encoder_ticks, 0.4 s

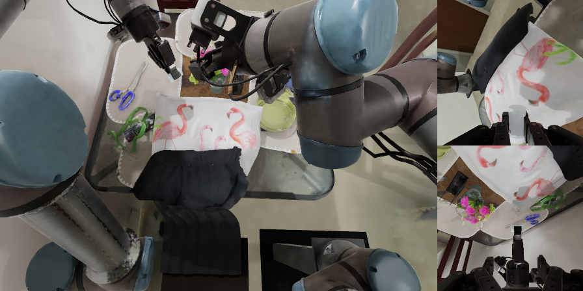R joints 113 -103 113 -147 -73 -14, 420 40 413, 54 54 -65, -71 71 0, 64. L joints -86 -112 -76 -119 63 59, 501 145 260, -50 -50 -71, 50 50 -71, 20. Camera 74 5 760, 39 1 -92, 3 -100 0
3339,878,3333,372,1212,1894,64,1065,772,1187,690,2764,2717,20

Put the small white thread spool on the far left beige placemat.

3339,874,3333,375,1212,1893,64,1067,769,1185,699,2767,2715,0
